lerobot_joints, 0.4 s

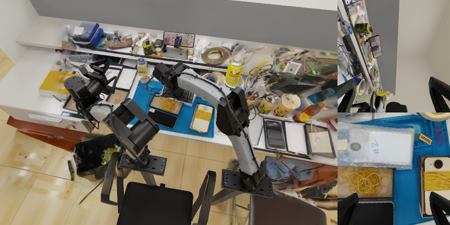R joints 55 129 119 -73 23 61, 319 116 123, 39 -13 -91, -14 -99 8, 97. L joints 62 74 36 37 78 -90, 279 410 281, 96 -27 0, 0 1 100, 97. Camera -216 69 838, 52 10 -85, 19 -98 0
{"right_j1.pos": 55.4, "right_j2.pos": 129.4, "right_j3.pos": 119.1, "right_j4.pos": -72.7, "right_j5.pos": 23.0, "right_j6.pos": 61.2, "right_grip.pos": 99, "left_j1.pos": 62.3, "left_j2.pos": 74.2, "left_j3.pos": 36.5, "left_j4.pos": 37.2, "left_j5.pos": 77.8, "left_j6.pos": -90.3, "left_grip.pos": 99}

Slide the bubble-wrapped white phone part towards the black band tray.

{"right_j1.pos": 61.9, "right_j2.pos": 115.2, "right_j3.pos": 110.8, "right_j4.pos": -76.3, "right_j5.pos": 22.0, "right_j6.pos": 64.6, "right_grip.pos": 100, "left_j1.pos": 62.3, "left_j2.pos": 74.2, "left_j3.pos": 36.5, "left_j4.pos": 37.2, "left_j5.pos": 77.8, "left_j6.pos": -90.3, "left_grip.pos": 100}
